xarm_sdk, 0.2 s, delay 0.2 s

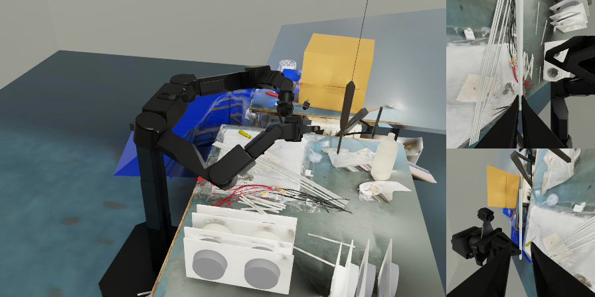R 686 16 284, 9 90 -42, 15 -43 -89, 32. L 624 72 258, 8 -65 -76, -4 -76 65, 4. Base. Camera 788 -1474 1176, -23 79 -56, 96 27 0
right.set_servo_cartesian([686.0, 16.2, 284.2, -115.2, -9.8, -0.8])
right.set_gripper_position(273)
left.set_servo_cartesian([624.2, 71.8, 258.2, 139.3, -4.9, 0.9])
left.set_gripper_position(31)
base.move(0.0, 0.0, 0.0)

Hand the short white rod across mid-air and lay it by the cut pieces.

right.set_servo_cartesian([686.4, 16.9, 286.0, -114.8, -10.1, -1.1])
right.set_gripper_position(266)
left.set_servo_cartesian([622.1, 69.8, 259.3, 139.3, -4.9, 0.4])
left.set_gripper_position(0)
